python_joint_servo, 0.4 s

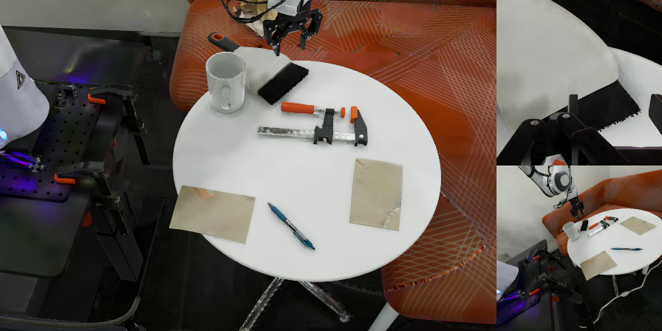R joints 24 47 7 -103 -7 149 98, 548 332 76, -2 2 -100, 90 43 -1, 65. Camera 557 -610 931, -7 56 -82, 99 12 0
arm.servo_j([0.423, 0.816, 0.119, -1.790, -0.123, 2.604, 1.715])
arm.gripper.move(0.065)

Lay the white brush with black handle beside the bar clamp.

arm.servo_j([0.480, 0.756, 0.130, -1.912, -0.196, 2.668, 1.659])
arm.gripper.move(0.064)
